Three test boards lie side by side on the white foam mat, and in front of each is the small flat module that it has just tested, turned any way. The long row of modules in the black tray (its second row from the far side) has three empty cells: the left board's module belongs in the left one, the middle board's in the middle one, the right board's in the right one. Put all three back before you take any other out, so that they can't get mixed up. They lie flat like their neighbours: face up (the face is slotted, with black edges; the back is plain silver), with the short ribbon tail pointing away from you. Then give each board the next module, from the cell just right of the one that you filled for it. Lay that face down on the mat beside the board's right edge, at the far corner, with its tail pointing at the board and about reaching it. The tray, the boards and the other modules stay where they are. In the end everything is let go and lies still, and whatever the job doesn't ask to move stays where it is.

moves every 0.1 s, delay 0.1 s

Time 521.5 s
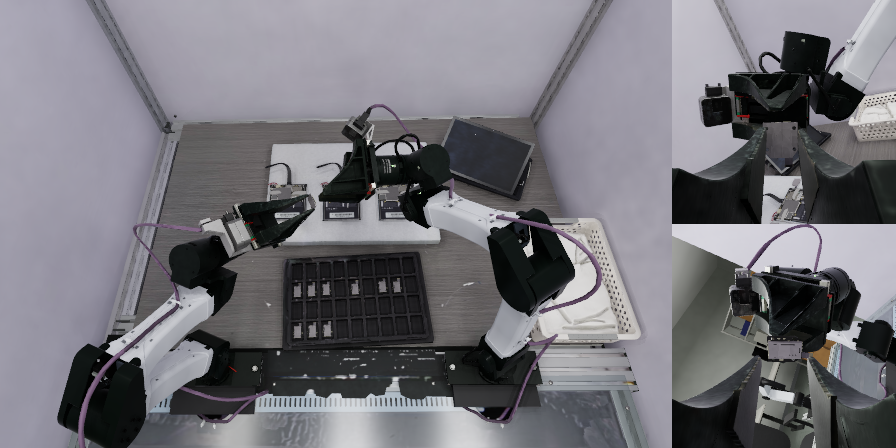C560 R493648357405477481472591530032 L487646348585452524545538419024

R526515501511511495500 L498525521493495510490
R534520500516517493500 L500538532489492516490
R547521501524523489500 L502552546485489523490
R555524506530528485500 L503562556482488528490
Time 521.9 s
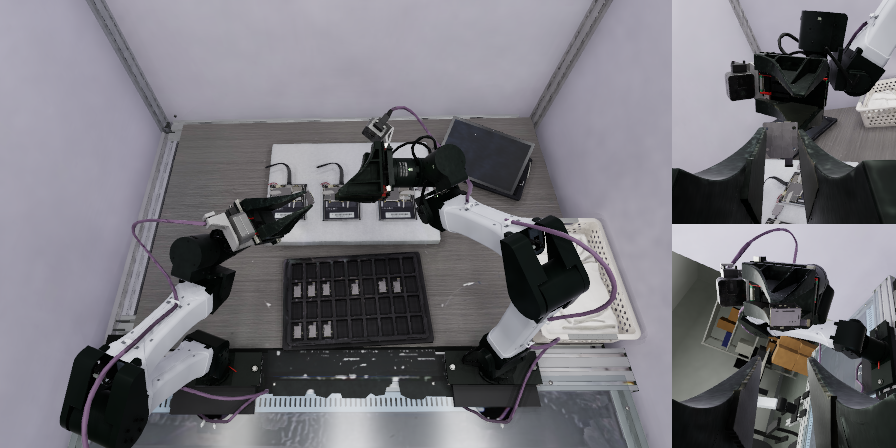C560 R500653359402483490480590539032 L486650354586459531547538420024

R556533509532528479500 L503572562479489532490
R554544512531527473500 L501578564478490535490
R553554515528522467500 L499582563477493537490
R554562515525519462500 L497582560478495537490
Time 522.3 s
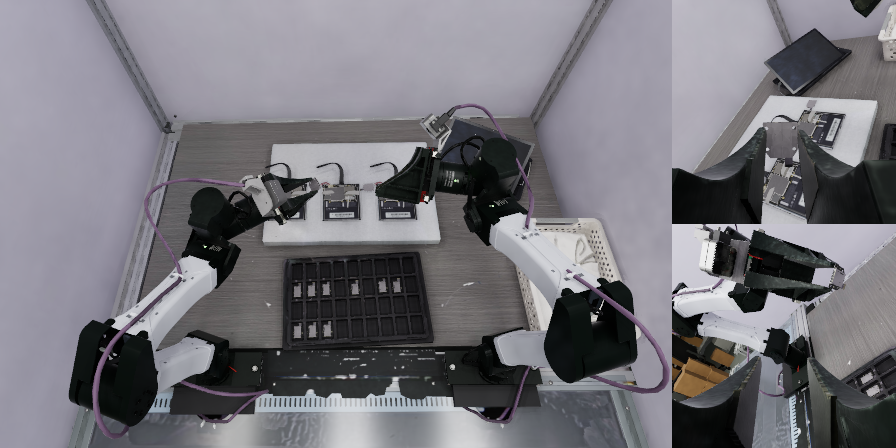C560 R518655362401496516509571570032 L487666372589491545545536418024

R556562513523511458500 L495580557479499537490
R560557509525505455500 L494581554479503537490
R563553505525496453500 L493580550478507536490
R565556504523489451500 L493579547477511535490
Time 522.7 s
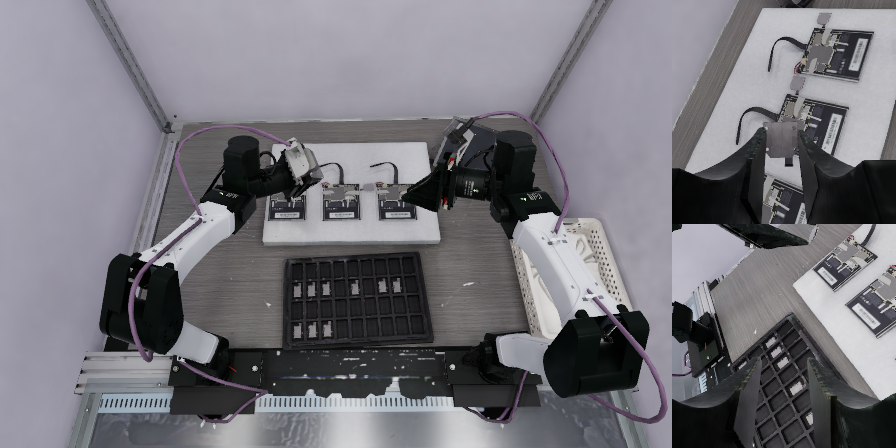C560 R534668369409524534542545579032 L488686394583531546536533413024

R562557502517483453500 L492577542476514532490
R559556499513479456500 L491576538475517530490
R546544493509478466500 L489573525474516525490
R533531488506479475500 L488570514474516521490
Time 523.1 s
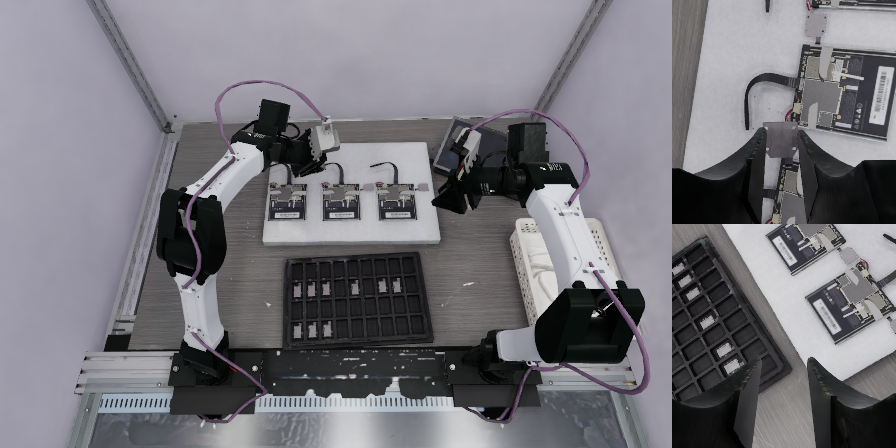C560 R553684375424557533545509589032 L488707418571565527515524404024

R516516485503484485500 L488560496476512515490
R506505487502489492500 L489549486479509510490
R501500489501493497500 L489535478483506506490
R499499491500496499500 L493521481488504502490
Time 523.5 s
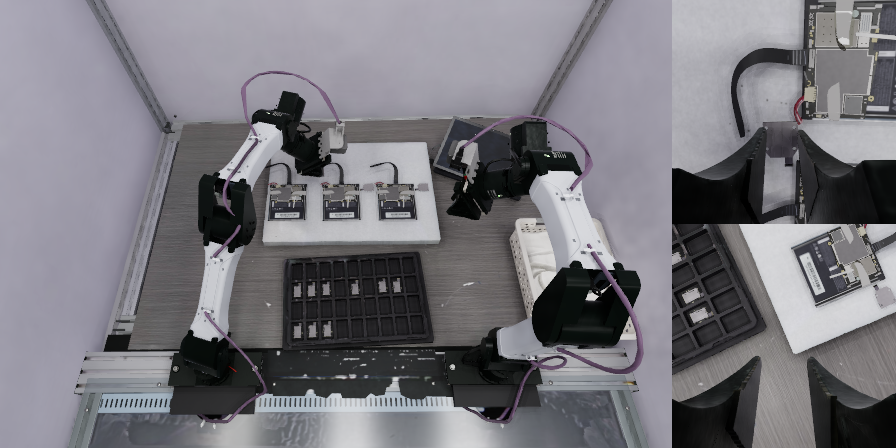C560 R558688373429565527536501593032 L486722421562577511505510401024

R498498492499497500500 L496511487492502499490
R498497492 L498507492494501498490
R497497493 L498506494495501498490
R498497495 L499506495496501497490
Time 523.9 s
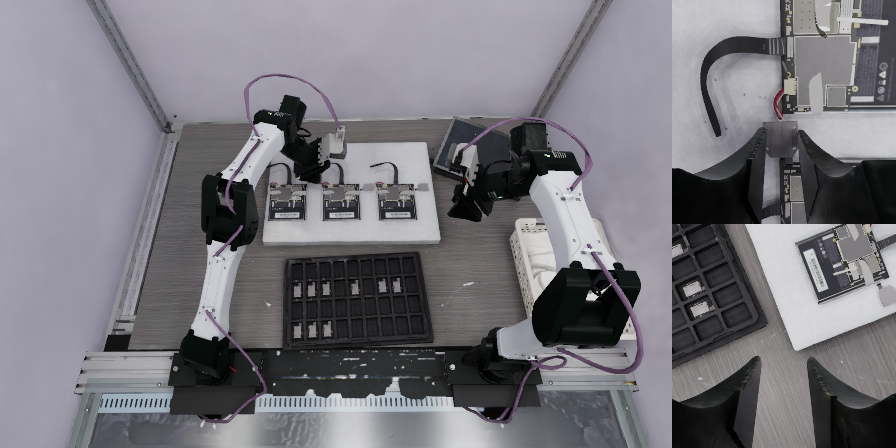C560 R558689372429566526534500594032 L485724418560580505502505400024

R498497497 L499508495496501497490
R498497498 L499508495495500497490
R498497500 L499508495495500497490
R498497500 L501507494496501497490
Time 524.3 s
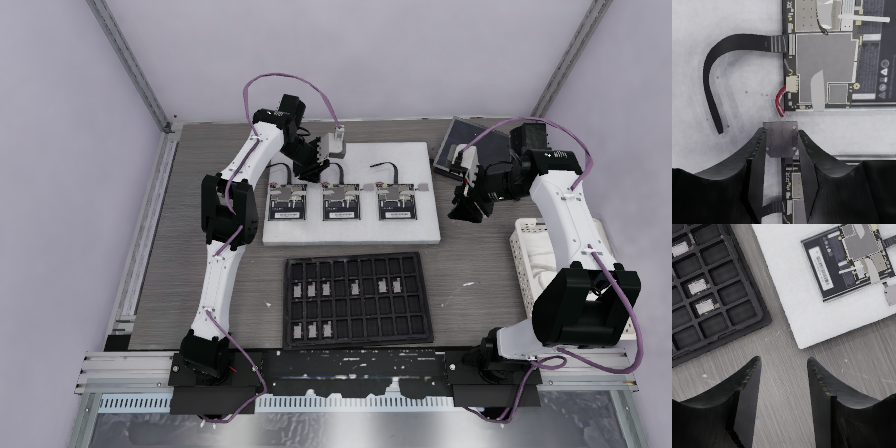C560 R558689371429566524534501594032 L485725418560580505503504400024

R498497500 L503504495497501498490
R498497500 L504500496
R498498500 L503500496
R498498500 L503500497
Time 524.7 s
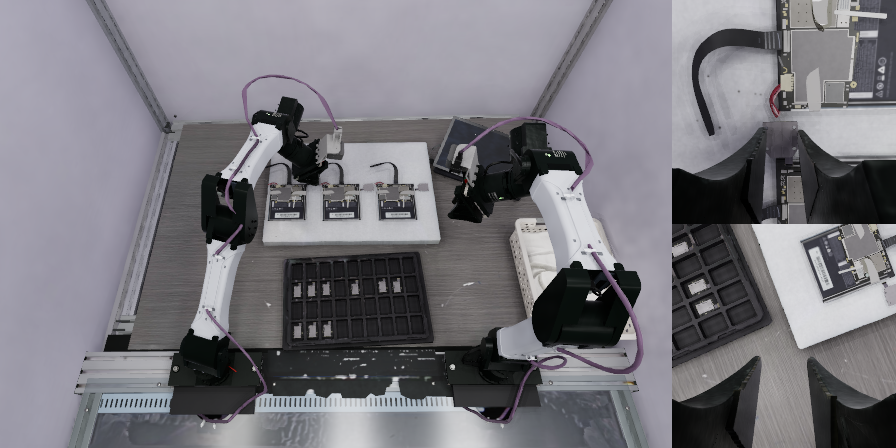C560 R558689371429566524534501594032 L484726417562579503502502400024

R498498500 L502500498
R498498500
R498499500
hold
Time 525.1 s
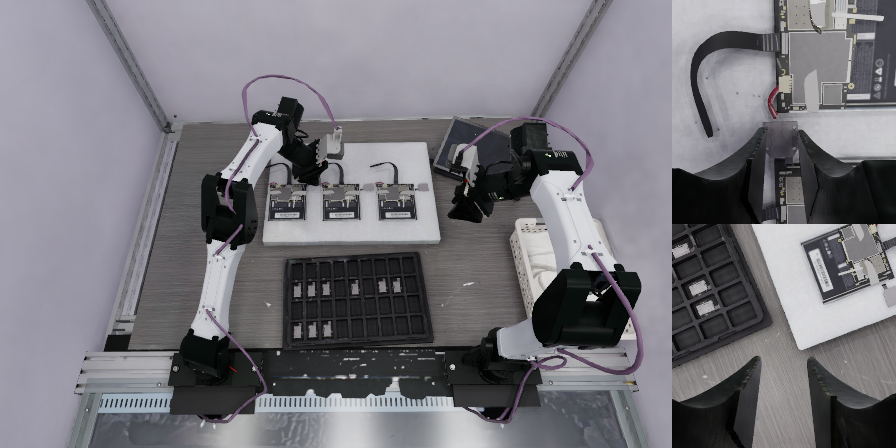C560 R558688371429566525533501594032 L485726417562578502502501400024

hold
hold
hold
hold
hold
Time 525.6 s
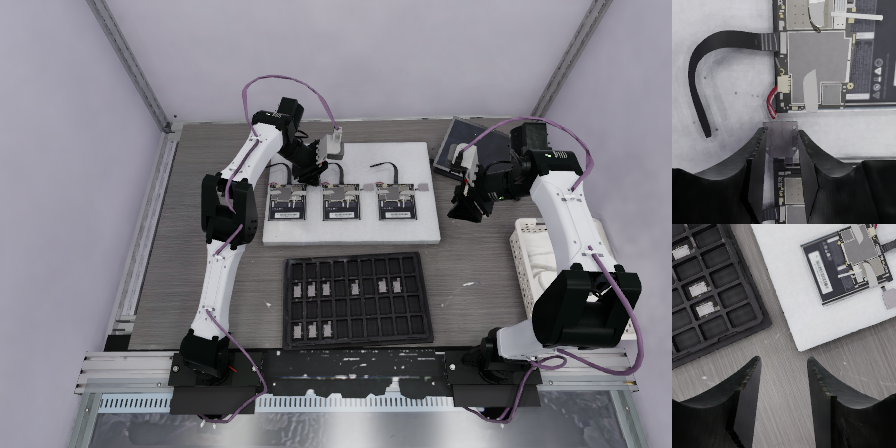C560 R558688371428565525533500594032 L484726417562578502502501400024

hold
L498504500
L497507500499500500490
L497508500
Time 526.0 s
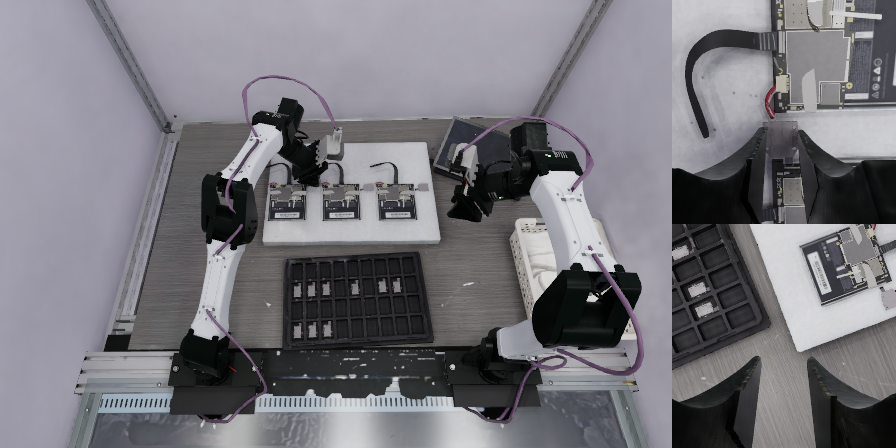C560 R558688371428565525533500594032 L484727416562579501502499400024

L499505503500500500490
L499507503
L500507503
L499509503499500500490
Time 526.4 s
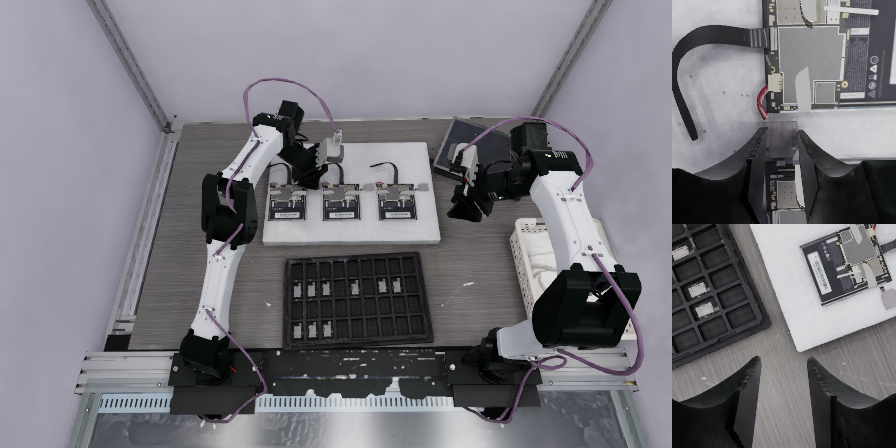C560 R558688371428565525533500594032 L484728415561579500502498400024

L499510503
L499509503
L500505504
L500501504
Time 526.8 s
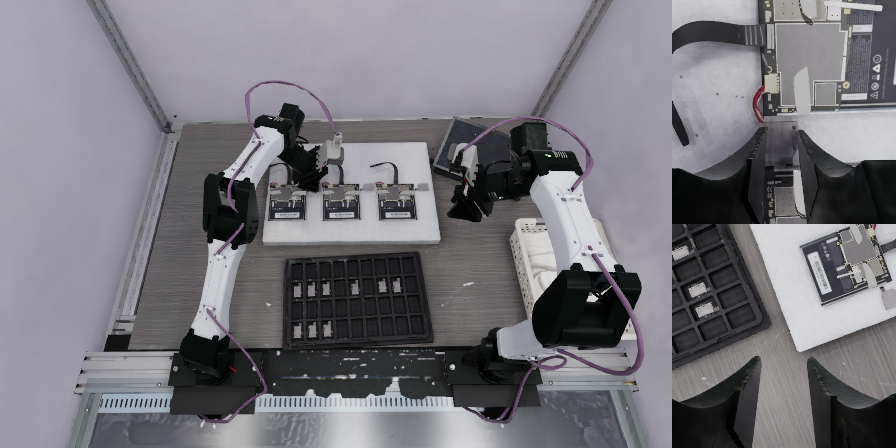C560 R558688371428565525533500594032 L484731415561579498502496400024

L500500504
L500501504
L500500504
L500500504
L500500504
L500501504
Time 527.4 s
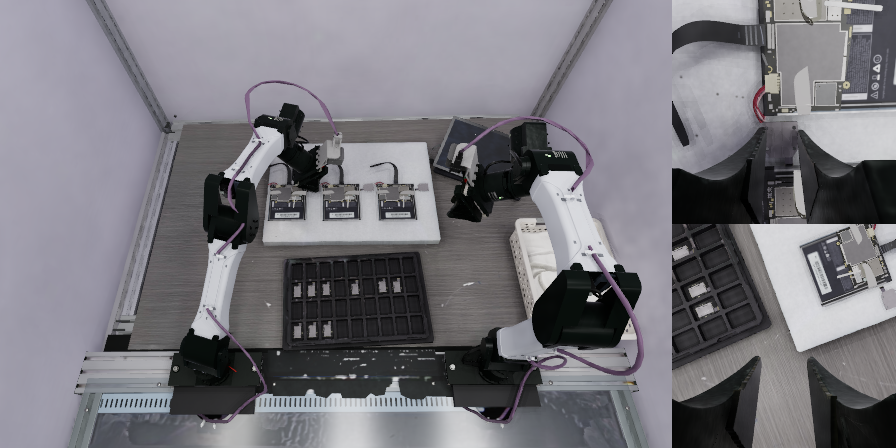C560 R558688371428565525533500594032 L484731415561579498502496400024

L500501504
L500500503
L500500503
L500500503
L500501503
L500501503
L500501502
L500501502
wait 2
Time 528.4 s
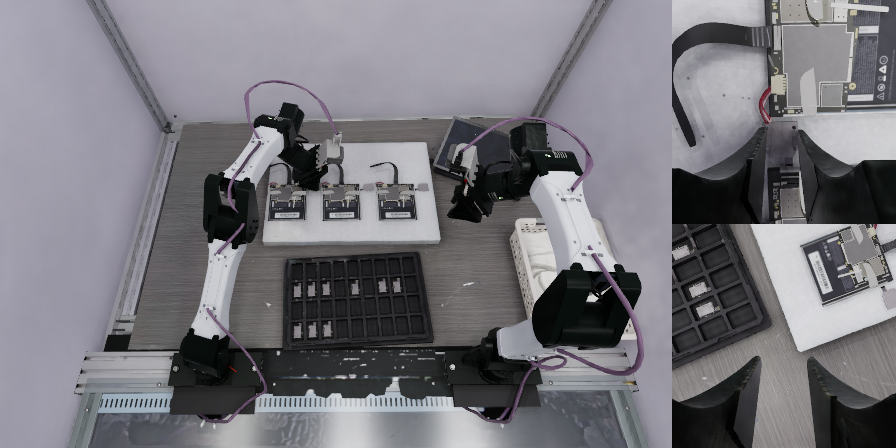C560 R558688371428565525533501594032 L484731416562578499502498400024

L499501497
L499501497
L498501496
L498501495
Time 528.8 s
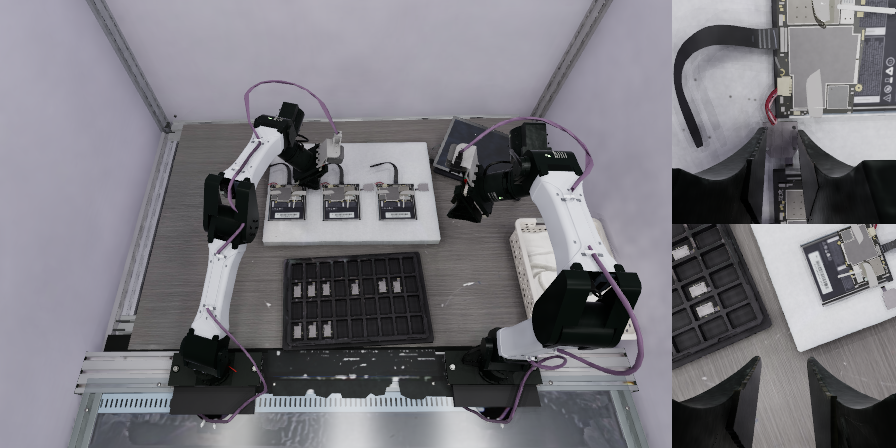C560 R558688371428565525533501594032 L484731417562578501502499400024

L498501495
L498501495498500501521
L498501495498500501521
L499501495498500501518
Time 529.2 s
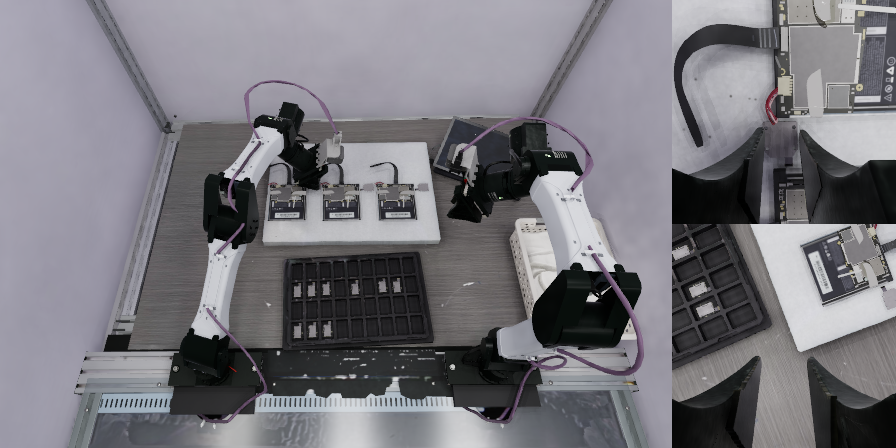C560 R558688371428565525533501594032 L484731417562578501502499400034

L499500496
L499499497
L499499497
L500499498
L500481501503500499500
L501464503507500498500
L501455504508500498500
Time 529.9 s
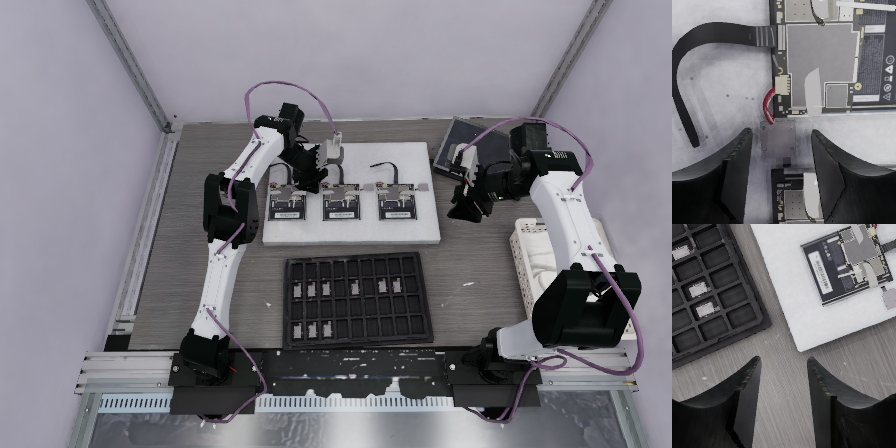C560 R558688371428565525533501594032 L484731417562579500502499400044

L502447505510500497500
L503443508513500496500
L504441510514500496500
L500447505513499495500
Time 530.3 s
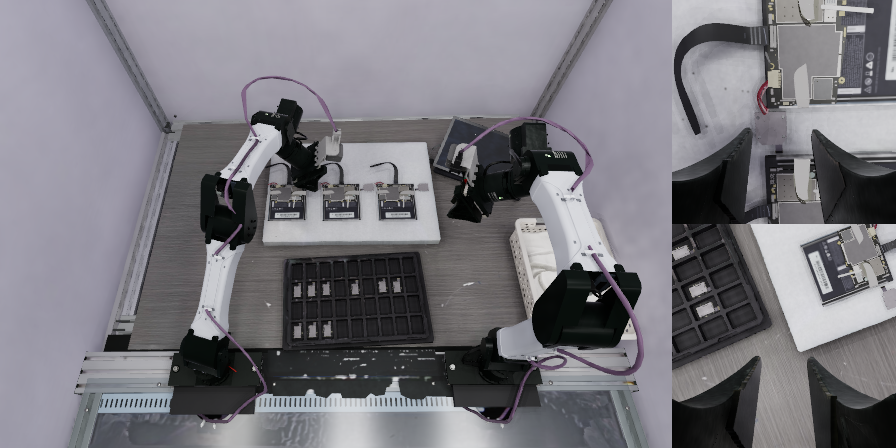C560 R558688371428565525533501594032 L484725415562579501502500400044

L497456498510498496500
L488460484507495495500
L482457479507493493500
L473449469507489491500
